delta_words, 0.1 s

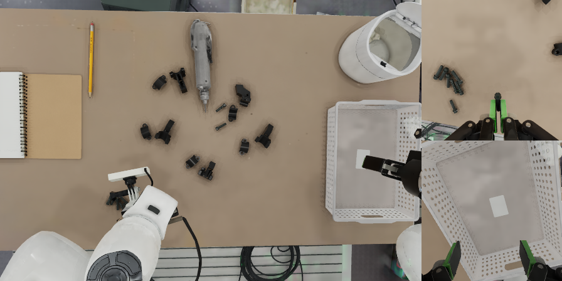R 424 676 -95, 0 100 0, 95 0 -30, 83. L -95 735 -193, 1 100 0, 96 -1 26, 4. Camera 803, 6 100 -5, 100 -6 0

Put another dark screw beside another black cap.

R right 0 tipaway 0 open 1 L right 62 away 26 ccw 3 close 4
